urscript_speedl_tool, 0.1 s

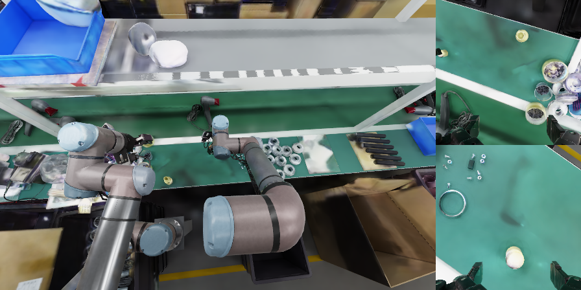R 40 902 380, 0 100 -1, -76 0 -65, 88. L -316 644 283, 8 93 35, -92 20 -34, 87. Camera 973, 4 91 41, 100 -4 0

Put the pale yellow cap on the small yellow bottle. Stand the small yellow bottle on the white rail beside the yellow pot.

speedl(in_tool([0.000, 0.000, 0.000, 0.00, 0.00, 0.00]), a=5) # right
rq_move(0) # right
speedl(in_tool([0.108, 0.141, 0.270, 0.35, 0.65, -1.33]), a=5) # left
rq_move(0) # left
